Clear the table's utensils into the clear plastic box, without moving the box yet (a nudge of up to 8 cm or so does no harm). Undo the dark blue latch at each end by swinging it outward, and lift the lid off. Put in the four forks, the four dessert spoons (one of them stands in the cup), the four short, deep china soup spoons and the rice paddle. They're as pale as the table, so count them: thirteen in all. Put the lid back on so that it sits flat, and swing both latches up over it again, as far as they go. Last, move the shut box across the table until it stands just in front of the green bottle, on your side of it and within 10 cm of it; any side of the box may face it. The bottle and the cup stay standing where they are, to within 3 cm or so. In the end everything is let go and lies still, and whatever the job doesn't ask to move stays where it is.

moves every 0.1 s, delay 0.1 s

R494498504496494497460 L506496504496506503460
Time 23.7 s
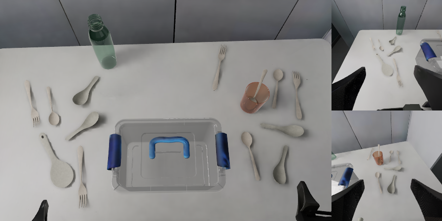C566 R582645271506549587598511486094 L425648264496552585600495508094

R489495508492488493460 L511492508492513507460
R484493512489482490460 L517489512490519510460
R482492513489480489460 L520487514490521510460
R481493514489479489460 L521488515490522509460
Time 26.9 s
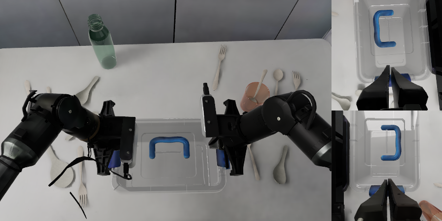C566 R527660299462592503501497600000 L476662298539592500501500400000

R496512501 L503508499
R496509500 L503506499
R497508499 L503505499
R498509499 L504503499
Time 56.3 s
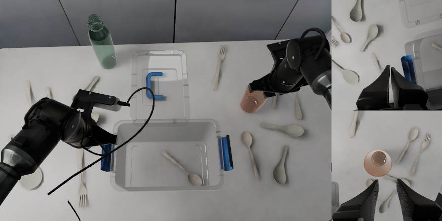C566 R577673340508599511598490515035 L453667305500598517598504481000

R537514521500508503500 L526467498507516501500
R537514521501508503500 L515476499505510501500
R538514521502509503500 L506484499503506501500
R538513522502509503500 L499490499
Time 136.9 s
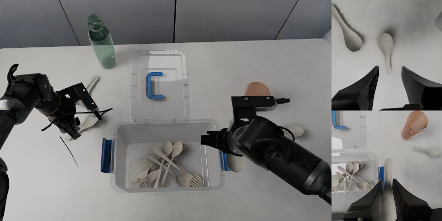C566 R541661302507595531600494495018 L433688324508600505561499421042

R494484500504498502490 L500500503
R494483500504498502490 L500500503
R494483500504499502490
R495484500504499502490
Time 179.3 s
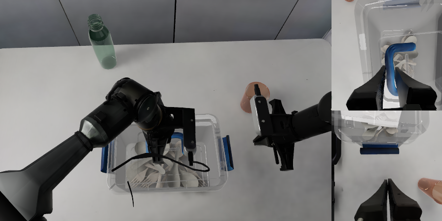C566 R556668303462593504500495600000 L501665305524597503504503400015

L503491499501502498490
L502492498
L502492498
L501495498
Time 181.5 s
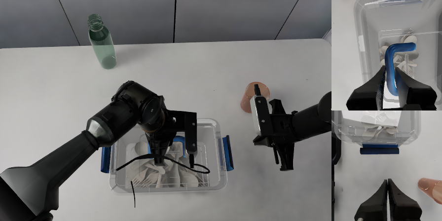C566 R556668303462593504500495600000 L502670304524597501501500400015

L500513500
L500512500
L500510500
L500509500
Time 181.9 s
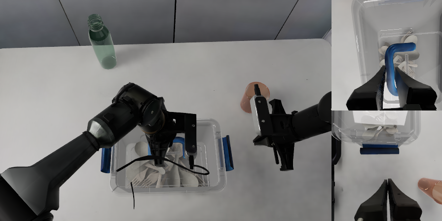C566 R556668303462593504500495600000 L502671304524597501501501400015

L500509500
L500509500
L499508500
L499504500
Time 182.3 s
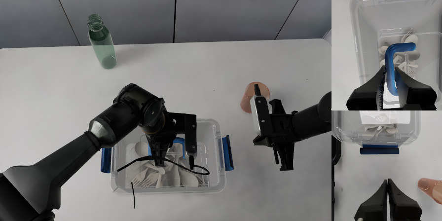C566 R556668303462593504500495600000 L502673304523597500502500400015

L500502500
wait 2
R494510500
R488520500498499501500
R484529500497499501500
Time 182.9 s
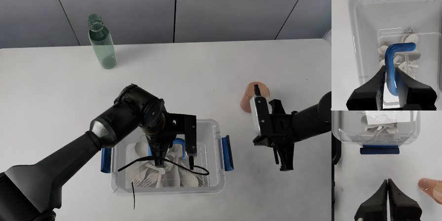C566 R556669303462593504500496600000 L501673304523597500502500400015

R481532500497499501500
R480528499
R479523499498499500500
R477514499
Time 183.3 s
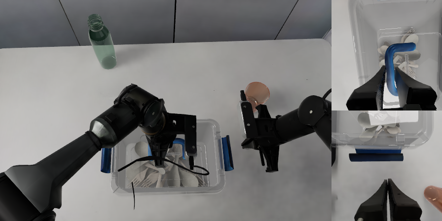C566 R550678304462592501499498600000 L501673304523597500502500400015

R476507498
R479502498
R482498499
R487493501
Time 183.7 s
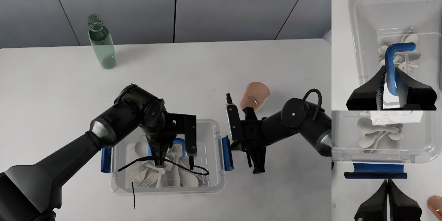C566 R544681303462593499498500600000 L501673304523597500502500400015

R491490502
R494488501
R495487499
R494485498
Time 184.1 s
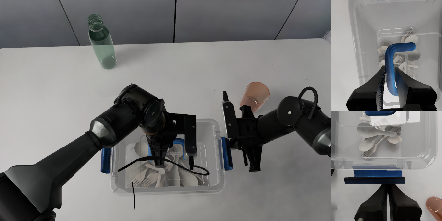C566 R542679304463593499500500600000 L502673304523597500502500400015

R492483498
R489485498502499501500
R487488498
R486491498
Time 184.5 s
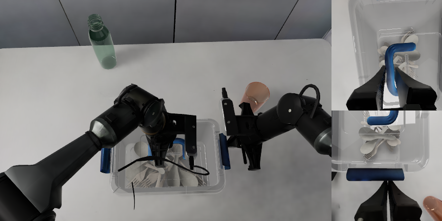C566 R540675304462593500499500600000 L502673304523597500502500400015

R486492498
R489493498
R491494499
R491494499
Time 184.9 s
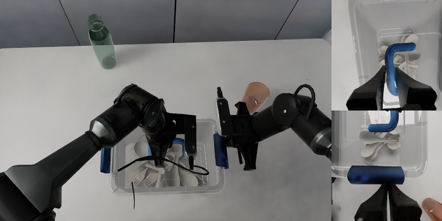C566 R538674304463593500499500600000 L501673304523597500502500400015

R492495499
R492495499
R492495499
R497495499
R501495499
R505496499
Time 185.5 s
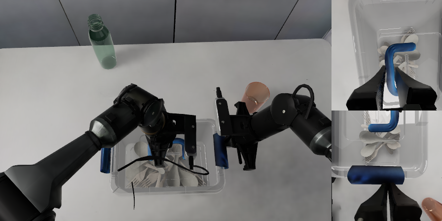C566 R538674304464593500499499600000 L501673304523597500502500400015

R507496499
R509497499
R511498499
R513500498
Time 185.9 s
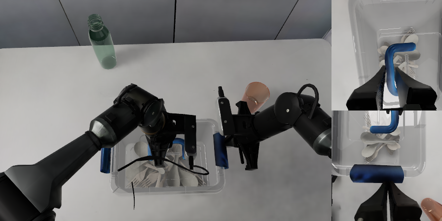C566 R538673304462592500498499600000 L501673304523597500502500400015

R513501498
R510502497
R508503496
R507503496
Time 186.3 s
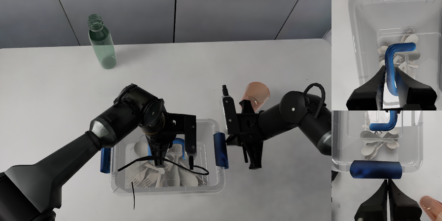C566 R540672304461592501498498600000 L501673304523597500501500400015

R507503496
R506503496
R505503497
R503502498
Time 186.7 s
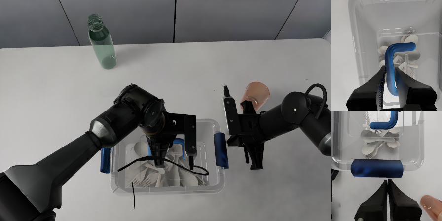C566 R541672304461592501499499600000 L501673304523597500501500400015

R502501499
R502501500
hold
hold
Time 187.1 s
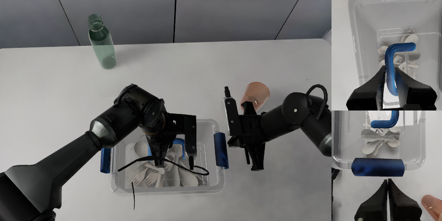C566 R541673303461592500499499600000 L501673304523597500501500400015

hold
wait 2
L499500500500500500514
L500500500500500500514
L500500500500500500511
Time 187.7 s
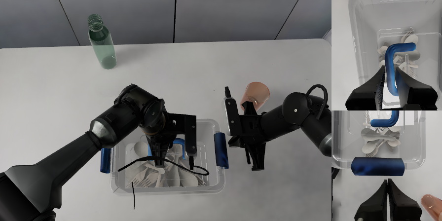C566 R542673303462592501499499600000 L502673304523597500501500400022

L498500500
L497500500
L497500500
L487481498500499499500
L476463496500499498500
L465462495501499497500
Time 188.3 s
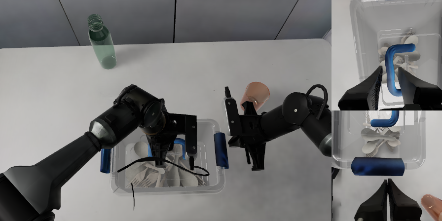C566 R542673303462592501499499600000 L501671304524597501502501400028

L458469493500500496500
L456482492500500496472
L455489493500500496472
L456493494500500496487
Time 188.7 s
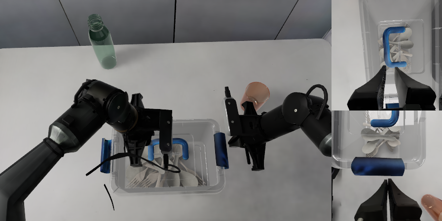C566 R542673303462592501499499600000 L488662302528596502503501400007

L456495496501501496500
L456498496501501496500
L457501497501501496500
L457504497500501496500
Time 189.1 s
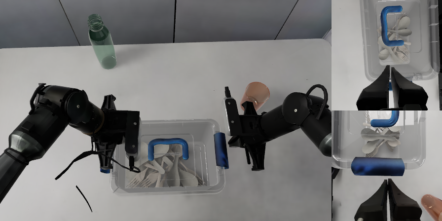C566 R542673303462592501499499600000 L474662302533594503503502400000

L458506497500501496500
L459509497500501496500
L460512497500501496500
L468518497499501497500
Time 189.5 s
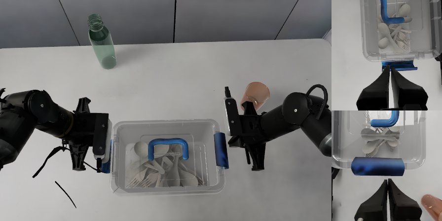C566 R542673303462592501499499600000 L460665302537593503504501400000

L476522497499502497500
L484521499
L491521500
L495519502
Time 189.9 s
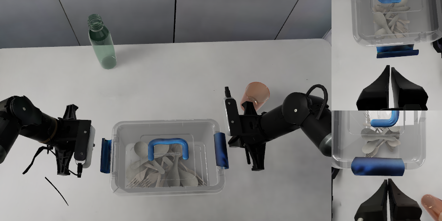C566 R542673303462592501499499600000 L452671300539592501502500400000

L498517501
L498514501
L498512500
L498510500
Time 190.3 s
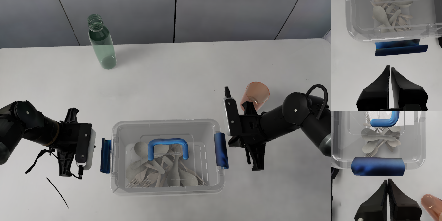C566 R542673303462592501499499600000 L451676301539592501502501400000

L499510500
L499509501
L499509500
L499506500
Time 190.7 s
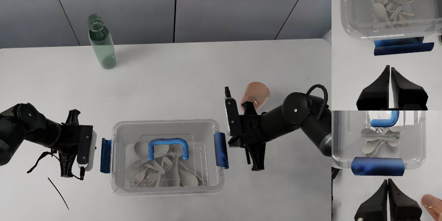C566 R542673303462592501499499600000 L451679301539592501502501400000

L499504500
L499502500
hold
hold
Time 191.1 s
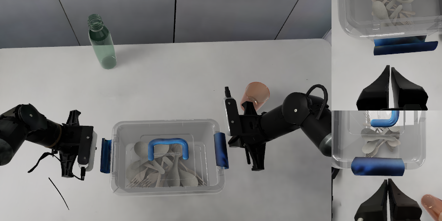C566 R542673303462592501499499600000 L451680301540592501502501400000

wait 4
L507500499
L515500499
L521501499
L524501499
L518496499
L511492500
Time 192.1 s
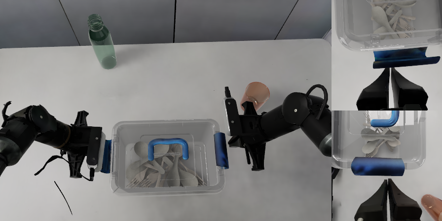C566 R542673303462592501499499600000 L457681301540592501501501400000

L507488500
L505484501
L505482500
L506481500
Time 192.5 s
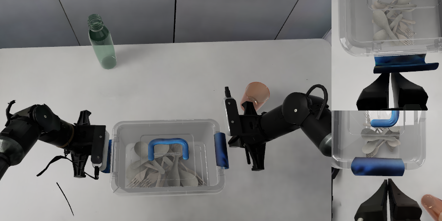C566 R542673303462592501499499600000 L458679301539592501503500400000

L508481499
L510482499
L512485499
L514487499
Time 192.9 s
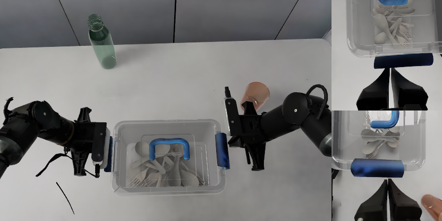C566 R542673303462592501499499600000 L460676301539592501503500400000

L514489499
L513490499
L509492499
L506493499
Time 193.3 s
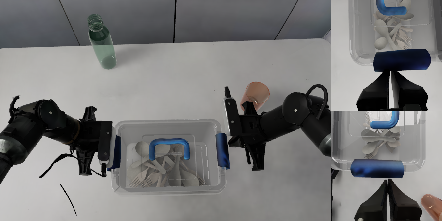C566 R542673303462592501499499600000 L463674301539592501503500400000

L505493500
L504493500
R501476500503501501500 L491476500
R503452500507503501500 L477459499503501500500
